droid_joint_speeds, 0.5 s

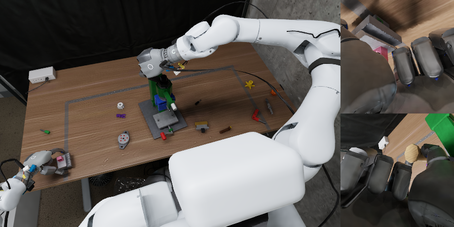R joints 57 -50 -97 -120 -51 34 16, 528 34 382, 82 -3 -57, -4 -100 0, 16, tips -59 -151 230, -57 -176 231, -30 -144 134, -9 -147 131, 10 -154 122. L joints 82 69 -9 -61 27 -51 3, 385 518 27, 4 -25 -97, 99 13 0, 89, tips -74 118 223, -75 224 224, -30 153 127, -9 155 124, 10 161 115. Camera -82 119 993, 52 -14 -84, -27 -96 0

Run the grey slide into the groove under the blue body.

[0.00, 0.00, 0.00, 0.00, 0.00, 0.00, 0.00, 0.95, 0.000, 0.000, 0.000, 0.000, 0.000, 0.000, 0.000, 0.000, 0.000, 0.000, 0.000, 0.000, 0.000, 0.000, 0.000, 0.84, -0.17, -0.94, -0.63, -0.35, 0.42, -0.33, 0.04, 0.000, 0.000, 0.000, 0.000, 0.000, 0.000, 0.000, 0.000, 0.000, 0.000, 0.000, 0.000, 0.000, 0.000, 0.000]
